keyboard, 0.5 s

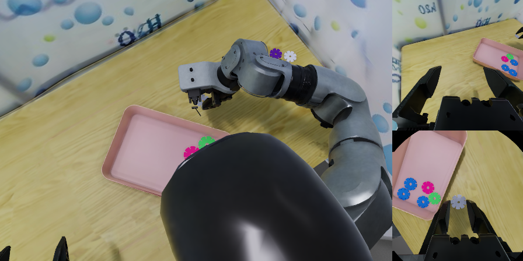R 18 613 249, -40 92 -6, -9 3 100, 30. L -253 515 -43, -12 57 81, 99 -1 16, 82. Camera 703, 0 96 28, 100 0 0

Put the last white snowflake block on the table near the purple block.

R> d105 f20 w90 e27 j1 x6
